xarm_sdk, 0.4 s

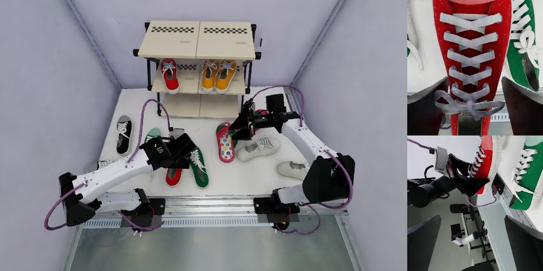R 255 -101 241, 5 97 -25, 5 -25 -97, 88. L 162 140 149, 48 0 -88, -7 -100 -4, 71. Camera -113 16 849, 50 1 -86, -1 -100 -1
right.set_servo_cartesian([254.9, -100.6, 241.2, -104.5, -3.6, -1.9])
right.set_gripper_position(850)
left.set_servo_cartesian([162.0, 140.3, 148.5, -177.4, -28.8, -5.2])
left.set_gripper_position(684)

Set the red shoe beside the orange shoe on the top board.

right.set_servo_cartesian([255.3, -88.6, 237.4, -105.4, -4.1, 0.4])
left.set_servo_cartesian([172.4, 108.9, 183.5, -182.7, -35.2, -26.1])
left.set_gripper_position(292)
